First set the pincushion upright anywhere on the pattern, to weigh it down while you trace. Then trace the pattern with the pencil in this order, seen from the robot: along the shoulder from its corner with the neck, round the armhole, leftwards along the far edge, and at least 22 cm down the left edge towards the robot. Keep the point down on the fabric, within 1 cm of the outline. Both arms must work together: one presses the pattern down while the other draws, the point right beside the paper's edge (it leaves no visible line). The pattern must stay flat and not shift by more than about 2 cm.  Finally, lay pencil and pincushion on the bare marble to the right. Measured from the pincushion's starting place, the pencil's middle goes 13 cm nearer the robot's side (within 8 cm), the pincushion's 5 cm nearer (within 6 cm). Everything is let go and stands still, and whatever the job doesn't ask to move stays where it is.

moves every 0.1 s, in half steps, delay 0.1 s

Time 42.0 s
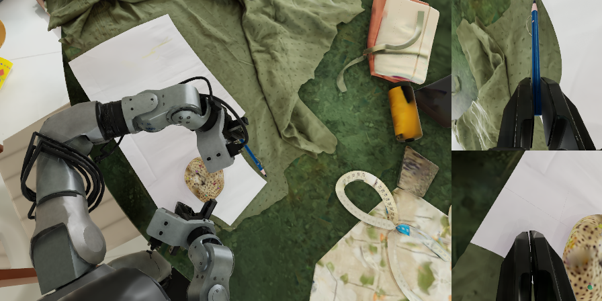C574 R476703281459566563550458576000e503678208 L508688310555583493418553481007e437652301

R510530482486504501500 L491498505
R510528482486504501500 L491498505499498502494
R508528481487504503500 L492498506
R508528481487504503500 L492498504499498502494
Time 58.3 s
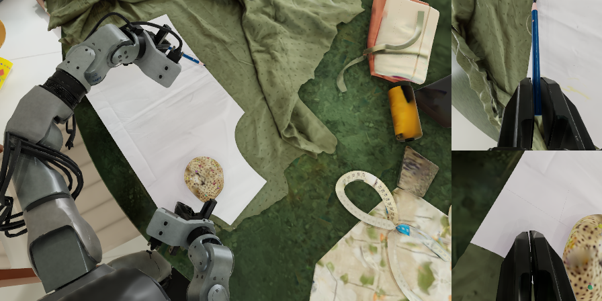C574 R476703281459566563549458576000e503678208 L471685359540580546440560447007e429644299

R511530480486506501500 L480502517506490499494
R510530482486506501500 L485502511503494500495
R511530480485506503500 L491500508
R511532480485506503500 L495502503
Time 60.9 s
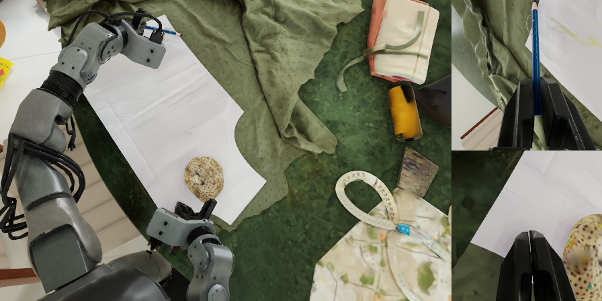C574 R476703281459566563549458576000e503678208 L459686371529571564453569444007e429647299

R511532480485506503500
R511530480485506503500
R510528482486504501500
R511530480486506501500
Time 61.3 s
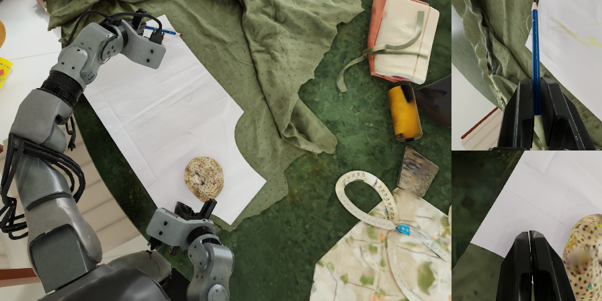C574 R476703281459566563549458576000e503678208 L459686371529571564453569444007e429647299

R510530482485506503500 L495502503503496500494
R510530482485506503500 L488502508506494499494
R511530480485506503500 L481502513507490498495
R510528482487504503500 L480504517507488498495
R508528481487504503500 L478504521508486499494
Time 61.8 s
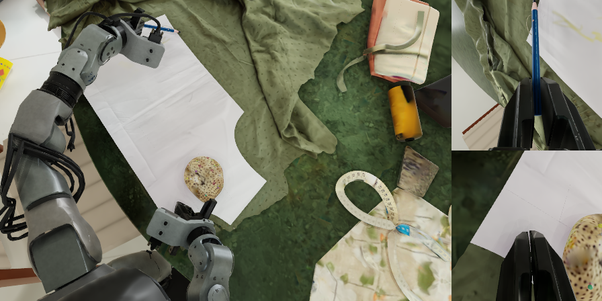C574 R476703281459566563549458576000e503678208 L458687373527569567456571445007e429648299

R510530482486506501500 L475504521508486499494
R510530482485506503500 L476506519510488498494
R511530480485506503500 L476506519510486498494
R510528482485506503500 L479506519511486499494
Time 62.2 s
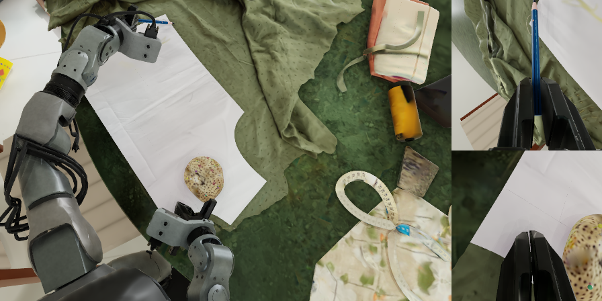C574 R476703281459566563549458576000e503678208 L454687377523564573461575446007e430650299

R510528482485506503500 L479506519511486499494
R511530480485506503500 L480506515510488498495
R510528482485506503500 L483504512508490499495
R510530482486506501500 L489502507504494501494
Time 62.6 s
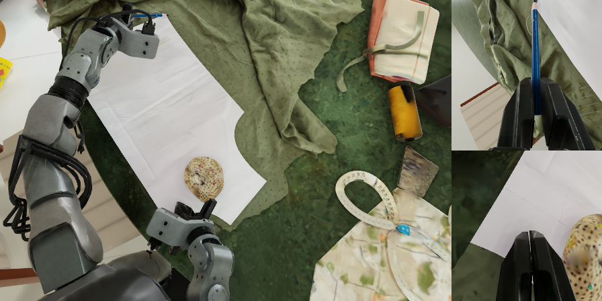C574 R476703281459566563549458576000e503678208 L451688380518559578466579448007e432651299

R511530480486506501500 L495502503
R510528482486504501500
R511530480485506503500
R511532480485506503500
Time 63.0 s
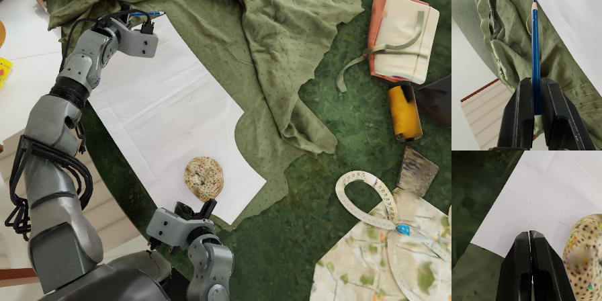C574 R476703281459567563549458576000e503678208 L451688380517559579467579448007e432652299

R510530482485506503500
R511530480486506501500
R511530480486506501500
R510530482485504503500 L494502498
R511532480485506503500 L490504497498498499495
R511530480485506503500 L476504491494498498495
R510528482487506503500 L468500489491496495495
R511530480486506501500 L463500485488498495495
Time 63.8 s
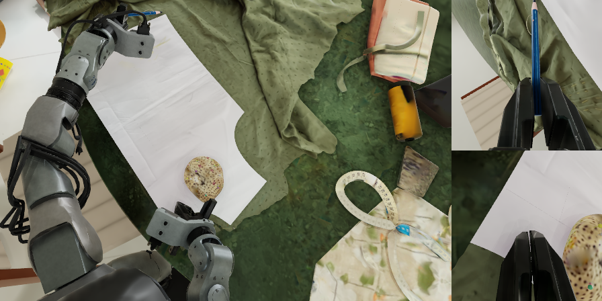C574 R476703281459567563549458576000e503678208 L446688380516559579467579448007e430651299

R511530480486506501500 L467500483488498493495
R511530480485506503500 L466500482489500494495
R511532480485506503500 L466500482489498494495
R511532480485506503500 L468500482489498494495
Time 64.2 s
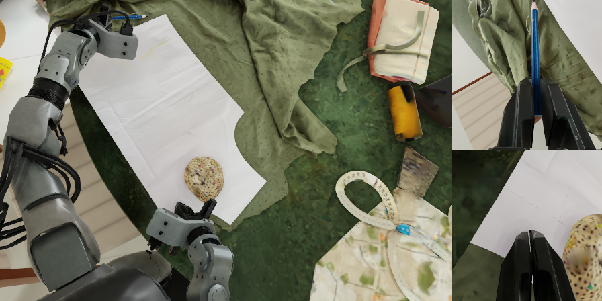C574 R476703281459566563549458576000e503678208 L439688377516562577469577444007e425649297

R511530480485506503500 L468500482489498494495
R511530480486506501500 L468500482489498494495
R511530480486506501500 L467500480489498494495
R511532480485506503500 L464498481489498494495
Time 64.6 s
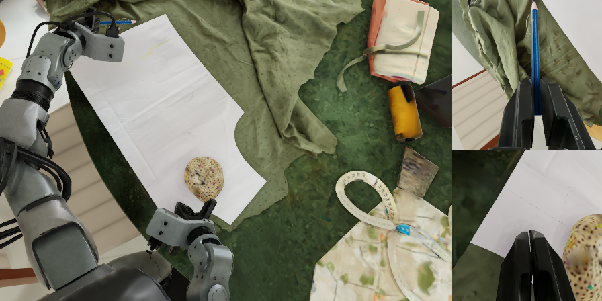C574 R476703281459566563549458576000e503678208 L434688374517566574471575440007e422647296

R511532480485506503500 L464498481491498495495
R511532480485506503500 L464498481491496495495
R510530482485506503500 L464498481493496496495
R511530480486506501500 L464498481493496496495
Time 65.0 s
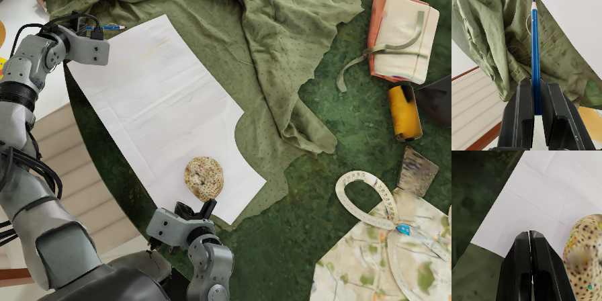C574 R476703281459566563549458576000e503678208 L427688371517569571473572436007e419645294

R511530480486506501500 L464498481493496496495
R510528482485506503500 L468498482493496496495
R511532480485506503500 L474498484494496495495
R511532480485506503500 L485500490
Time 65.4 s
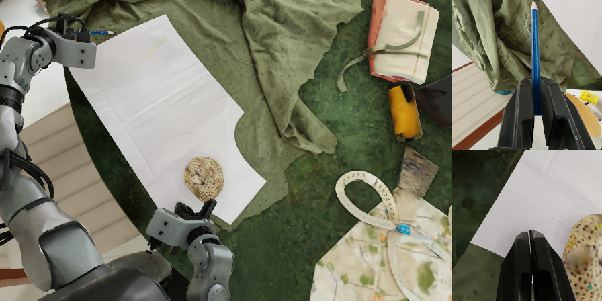C574 R476703281459567563549459576000e503678208 L422688368516571569474570433007e417644293

R510530482486504501500 L491500495
R511530480486506501500 L494500498
R510528482486506501500 L494500498
R510528482485506503500 L494500498
